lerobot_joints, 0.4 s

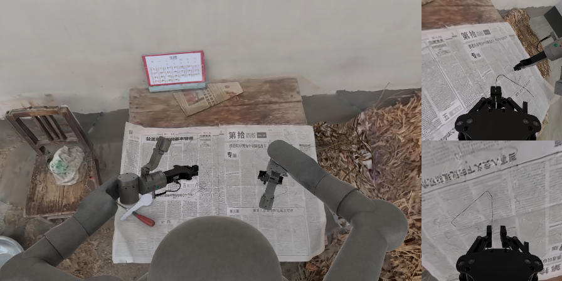R joints 68 33 -98 -69 -29 -32 58, 460 -194 44, 2 2 -100, 26 96 3, 15. L joints -32 55 59 -100 -87 22 -4, 456 77 175, 48 -73 -48, -50 -68 54, 1. Camera 19 -3 1293, 44 2 -90, 3 -100 -1
{"right_j1.pos": 67.8, "right_j2.pos": 33.0, "right_j3.pos": -98.0, "right_j4.pos": -69.3, "right_j5.pos": -28.7, "right_j6.pos": -31.6, "right_j7.pos": 58.4, "right_grip.pos": 21, "left_j1.pos": -32.2, "left_j2.pos": 54.5, "left_j3.pos": 59.5, "left_j4.pos": -100.3, "left_j5.pos": -87.3, "left_j6.pos": 22.3, "left_j7.pos": -4.3, "left_grip.pos": 1}

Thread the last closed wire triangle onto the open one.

{"right_j1.pos": 67.0, "right_j2.pos": 30.2, "right_j3.pos": -98.6, "right_j4.pos": -64.0, "right_j5.pos": -28.2, "right_j6.pos": -32.9, "right_j7.pos": 58.6, "right_grip.pos": 22, "left_j1.pos": -32.2, "left_j2.pos": 54.5, "left_j3.pos": 59.5, "left_j4.pos": -100.3, "left_j5.pos": -87.3, "left_j6.pos": 22.3, "left_j7.pos": -4.3, "left_grip.pos": 0}
